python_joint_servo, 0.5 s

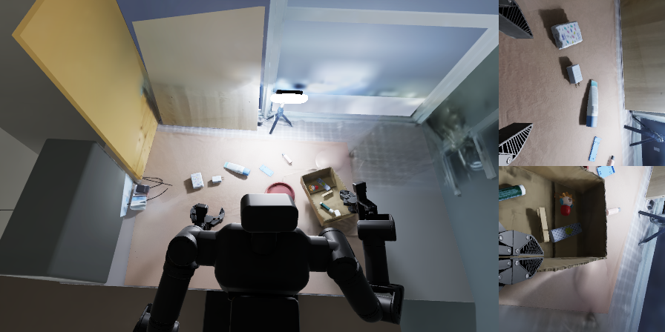R joints 35 -32 -33 -135 -19 56 32, 366 -407 146, 66 19 -72, 34 -94 7, 4. L joints 57 15 4 -143 12 26 3, 275 234 101, 81 -9 -57, -12 -99 -1, 108. Camera -142 39 1366, 45 2 -89, 6 -100 1
right.servo_j([0.605, -0.552, -0.580, -2.359, -0.324, 0.977, 0.563])
right.gripper.move(0.004)
left.servo_j([1.003, 0.266, 0.067, -2.497, 0.205, 0.456, 0.051])
left.gripper.move(0.108)

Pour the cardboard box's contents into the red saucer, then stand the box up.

right.servo_j([0.140, -1.090, -0.166, -2.379, -0.404, 1.301, 0.647])
right.gripper.move(0.000)
